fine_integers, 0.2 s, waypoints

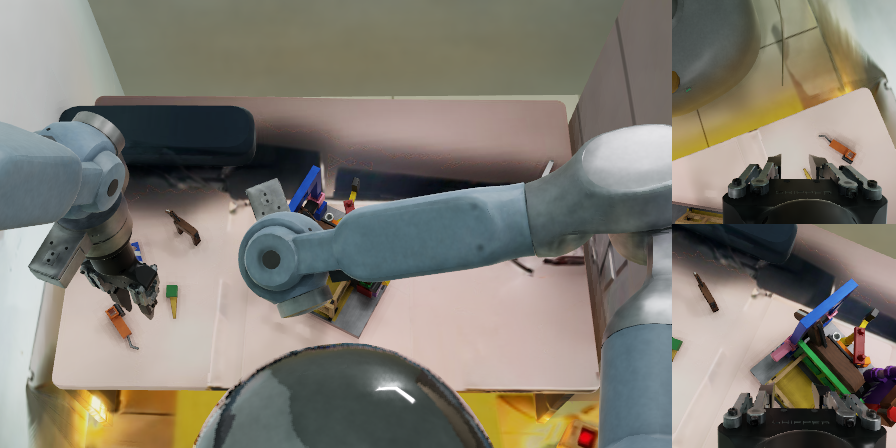R 468 10 136, 37 -3 -93, 22 -97 12, 41. L 408 217 174, -15 -3 -99, 48 87 -10, 31. Camera 5 8 1215, 43 -5 -90, -11 -99 0
46761,961,13630,29880,3751,5600,4053,40827,21706,17415,-7565,-29044,1006,3106

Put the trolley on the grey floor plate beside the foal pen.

46272,1163,13480,28980,6118,6640,3978,40102,22251,16701,-5187,-29017,1853,3056
